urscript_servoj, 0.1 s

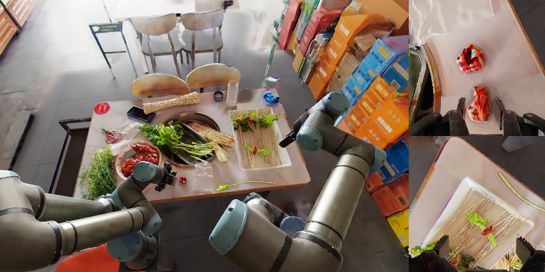R joints 49 -117 122 -98 -75 -77, 367 -355 260, 20 16 -97, -61 79 0, 87. L joints 38 -107 160 -161 -81 -117, 313 193 37, 31 -14 -94, -87 36 -34, 42. Camera -142 2 1067, 56 0 -83, -4 -100 -3
servoj([0.8595, -2.0436, 2.1242, -1.7180, -1.3173, -1.3486]) # right
rq_move(2) # right
servoj([0.6618, -1.8718, 2.8006, -2.8164, -1.4102, -2.0458]) # left
rq_move(134) # left

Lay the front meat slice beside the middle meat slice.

rq_move(1) # right
servoj([0.6600, -1.8841, 2.7974, -2.8036, -1.4096, -2.0474]) # left
